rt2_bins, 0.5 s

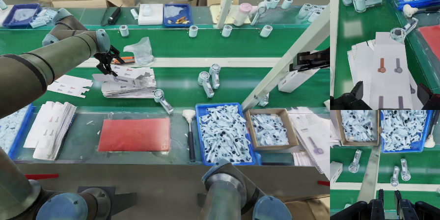R 379 -367 438, 49 0 -87, -1 100 -1, 20. L 629 245 149, -13 -56 -82, -97 22 0, 88. Camera 72 -5 767, 46 2 -89, 1 -100 -1

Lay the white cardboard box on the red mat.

0 128 128 128 128 128 128 197 128 128 116 128 128 128 12
